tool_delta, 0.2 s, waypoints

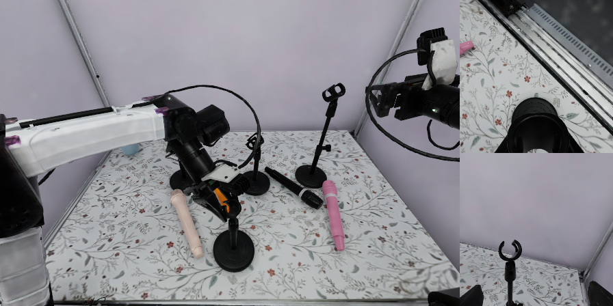R 352 184 443, -17 11 98, 97 -15 18, 92. L -8 382 266, 52 72 -45, -67 2 -74, 39. Camera 579, -1 64 77, 100 1 0

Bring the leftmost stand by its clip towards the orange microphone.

R500500500 L506512503497503501497
